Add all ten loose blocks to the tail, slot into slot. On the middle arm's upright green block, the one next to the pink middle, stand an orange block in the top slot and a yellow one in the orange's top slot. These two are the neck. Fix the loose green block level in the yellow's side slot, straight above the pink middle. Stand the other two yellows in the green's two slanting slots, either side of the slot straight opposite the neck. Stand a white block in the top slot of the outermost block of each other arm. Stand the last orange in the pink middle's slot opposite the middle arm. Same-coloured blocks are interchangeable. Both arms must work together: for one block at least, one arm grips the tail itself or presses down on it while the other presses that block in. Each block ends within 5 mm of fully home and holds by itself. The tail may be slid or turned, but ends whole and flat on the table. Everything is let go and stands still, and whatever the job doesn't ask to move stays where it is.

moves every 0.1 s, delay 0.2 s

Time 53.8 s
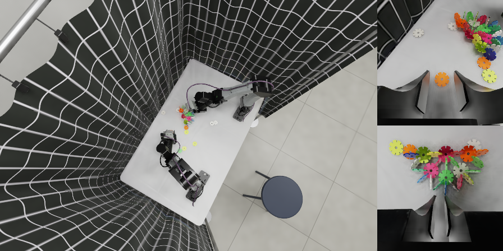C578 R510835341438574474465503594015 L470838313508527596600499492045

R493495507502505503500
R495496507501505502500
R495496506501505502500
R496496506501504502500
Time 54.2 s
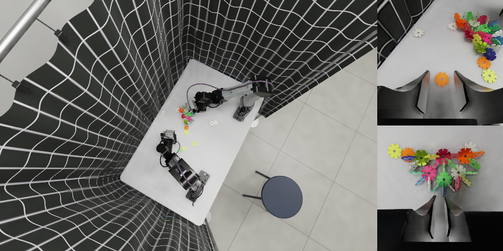C578 R509835342436573475466502594015 L470838313508527596600499492045

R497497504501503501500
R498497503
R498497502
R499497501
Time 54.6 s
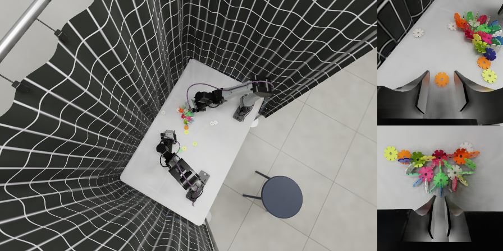C578 R508835343435573478469501595015 L470838313508527596600499492045

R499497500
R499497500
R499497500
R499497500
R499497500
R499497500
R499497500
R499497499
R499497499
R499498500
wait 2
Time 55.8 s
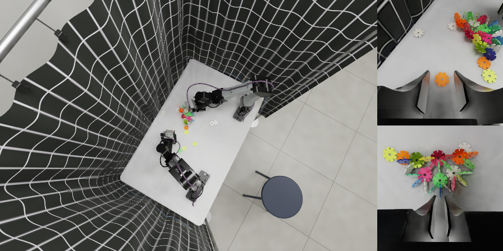C578 R508834343435573479470501595015 L470838313508527596600499492045

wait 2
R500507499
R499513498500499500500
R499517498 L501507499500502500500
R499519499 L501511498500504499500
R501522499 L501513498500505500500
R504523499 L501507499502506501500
